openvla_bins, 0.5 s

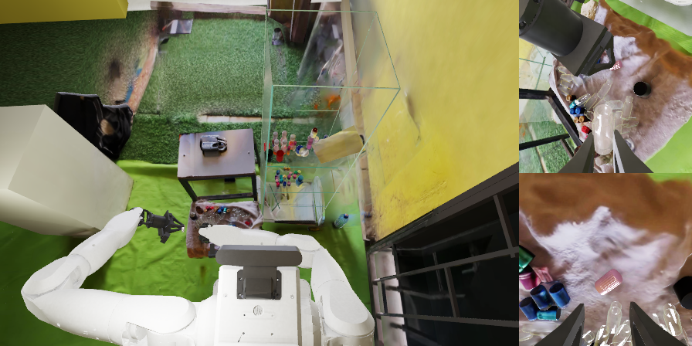R -220 317 1472, 5 30 95, -99 11 2, 36. L -368 252 1379, 76 30 58, -57 75 35, 15. Camera 1524, -1 -41 -91

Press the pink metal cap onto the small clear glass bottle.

126 129 126 139 156 193 106 128 128 128 128 128 128 0
